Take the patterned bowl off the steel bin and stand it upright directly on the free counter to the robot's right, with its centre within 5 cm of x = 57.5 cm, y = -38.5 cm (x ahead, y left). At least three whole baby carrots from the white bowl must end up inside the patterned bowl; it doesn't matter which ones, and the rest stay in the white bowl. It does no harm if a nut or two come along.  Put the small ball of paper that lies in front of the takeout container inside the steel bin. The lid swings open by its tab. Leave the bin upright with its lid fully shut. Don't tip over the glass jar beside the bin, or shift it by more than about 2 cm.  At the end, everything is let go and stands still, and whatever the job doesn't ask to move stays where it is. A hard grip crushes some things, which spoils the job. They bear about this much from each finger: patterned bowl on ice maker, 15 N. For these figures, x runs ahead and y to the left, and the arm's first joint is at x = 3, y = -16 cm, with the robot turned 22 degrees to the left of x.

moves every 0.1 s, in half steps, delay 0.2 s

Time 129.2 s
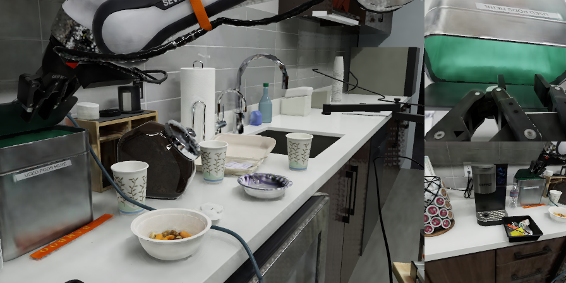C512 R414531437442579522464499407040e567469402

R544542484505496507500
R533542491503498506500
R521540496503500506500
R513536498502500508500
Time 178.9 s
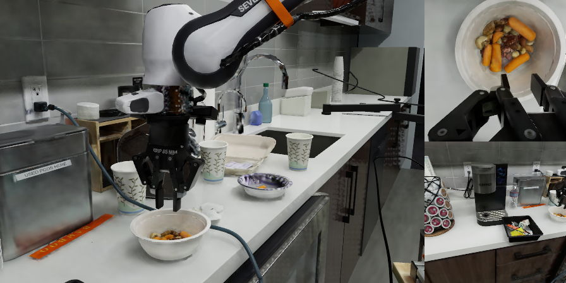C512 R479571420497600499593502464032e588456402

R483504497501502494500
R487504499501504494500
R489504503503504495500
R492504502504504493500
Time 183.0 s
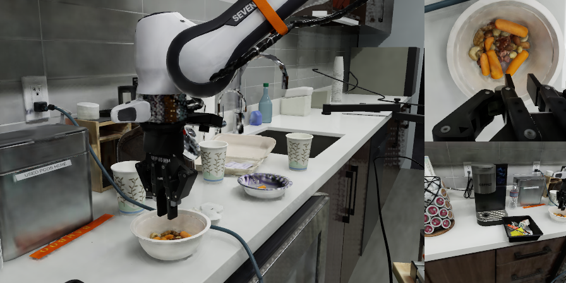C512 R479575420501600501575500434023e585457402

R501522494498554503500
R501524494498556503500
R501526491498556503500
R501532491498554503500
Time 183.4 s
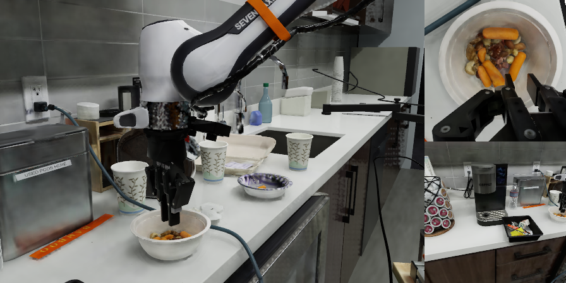C512 R480578420502600501555500417023e584457402

R501538491498554503500
R498548492498542503500
R493556492498528503500
R489558491499516502500
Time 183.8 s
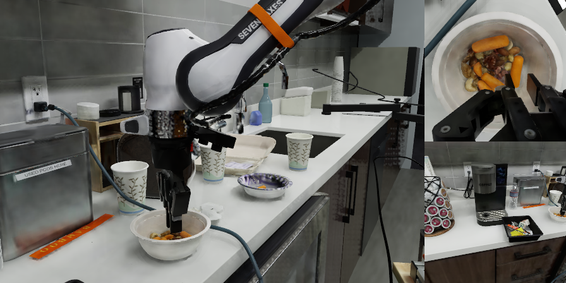C512 R482582420501600501532501405023e584458402

R485558494499510502500
R484554495
R485550498
R485538498
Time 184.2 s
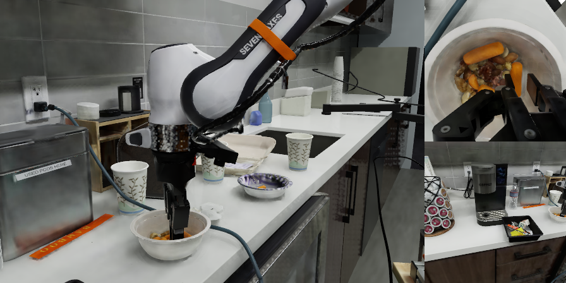C512 R482588419501600501526500404023e582459403

R485526498
R485518498
R485514498
R485514498
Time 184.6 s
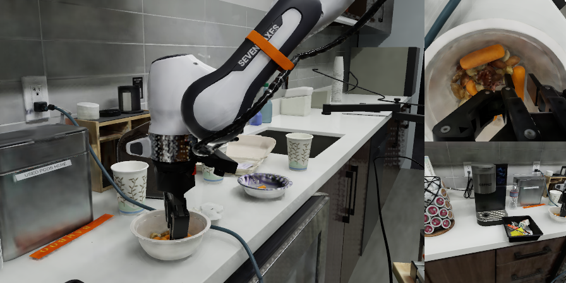C512 R482591419501600500526500403023e580460404

R484514500
R487514499500500500477
R488512500500500500477
R492512498498500499480
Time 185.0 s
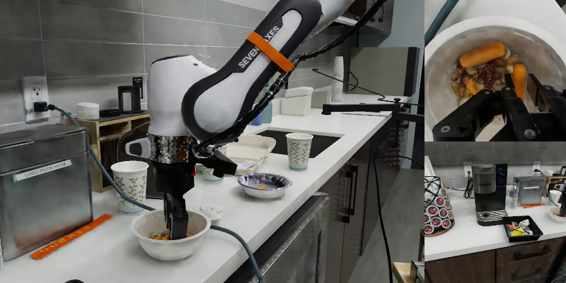C512 R481591419500600501526501403020e580460404

R496512500498500499486
R497510501498500499486
R498510499498500499486
R498510499
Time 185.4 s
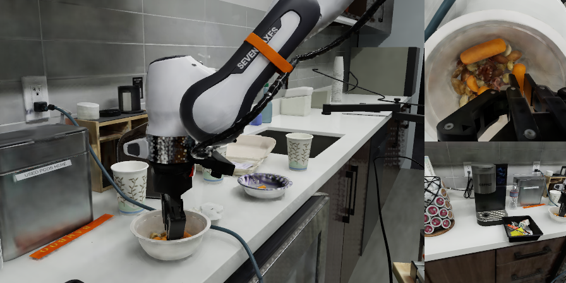C512 R480591419500600501526501403013e580460404

R498510499
R498510499
R500510500
R500492500
R500472500
R500442500
R501412498
R506394497
R511388493
R518406489
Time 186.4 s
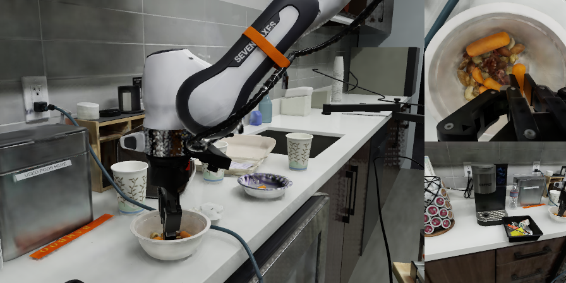C512 R478586420499600502525502403013e581459403

R520428489
R520454489495496497490
R519470490495496497490
R519478490495496497490
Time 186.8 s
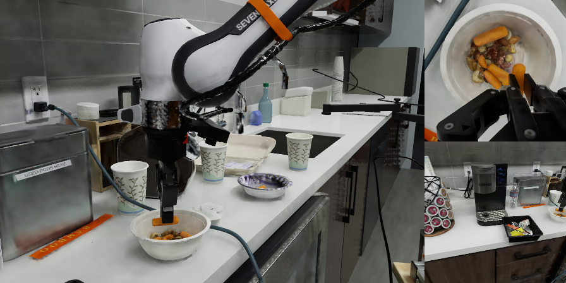C512 R478575420499600503523503403013e585457401

R518480489495496497490
R518480489495496497490
R518480489495496497490
R516480493497496498490
R511484497
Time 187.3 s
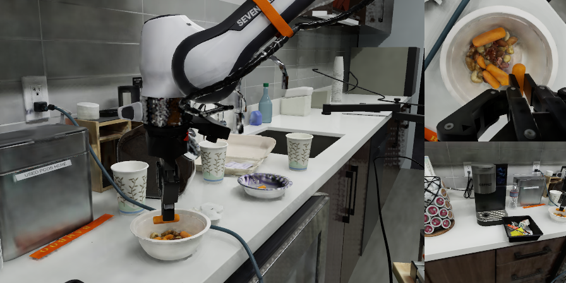C512 R479575419500600502524502403013e586456400

R509490501
R506498501
R504504500
R503506499
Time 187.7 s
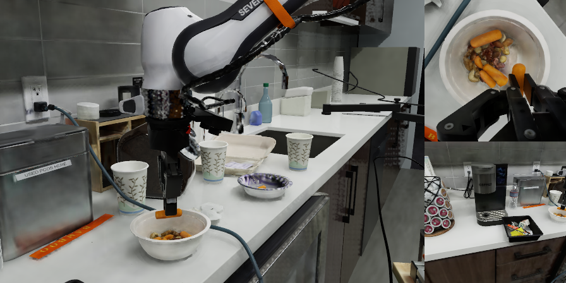C512 R480572419500600501525501403013e587455399

R500506500
hold
hold
R496500500
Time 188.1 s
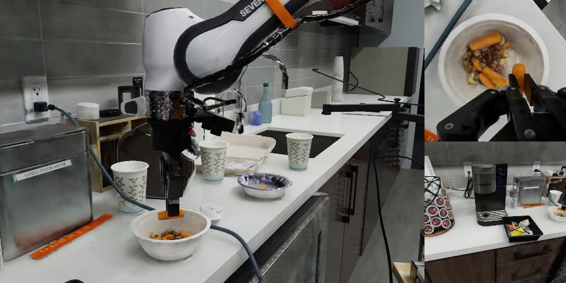C512 R481573419501600501525500403013e587455399

R496500500
R496500500
R495500501
R496500502
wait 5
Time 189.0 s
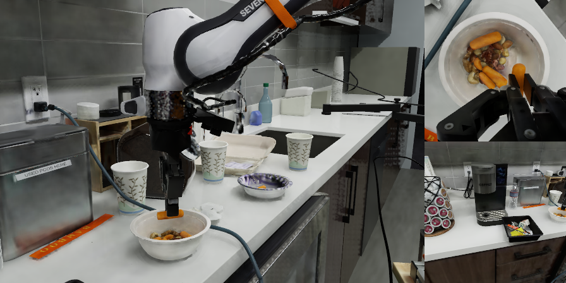C512 R480573420500600501525501403013e588455401

R509504544498510499490e500502512
R541512657498532499490e504506537
R602522799497564501490e513512570
R593522764497556501490e511512562
R655530823497570501490e519516580
R607524703497546501490e507514555
